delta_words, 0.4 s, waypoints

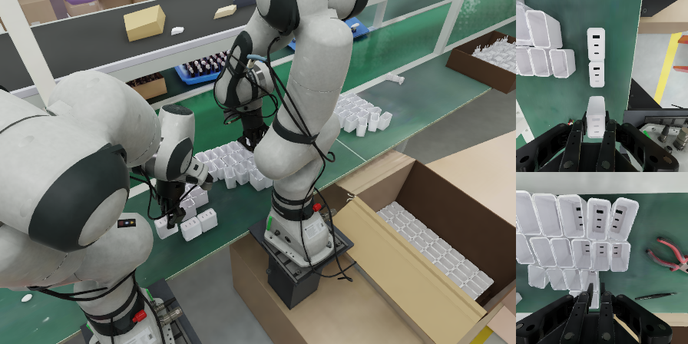R 4 820 905, 18 95 -25, 82 0 57, 18. L -253 784 588, -21 97 -15, 58 0 -81, 32. Camera 901, 0 71 71, 100 0 0

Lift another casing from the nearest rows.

R left 1 down 26 ccw 1 close 1 L right 7 down 35 away 3 tipaway 0 close 32
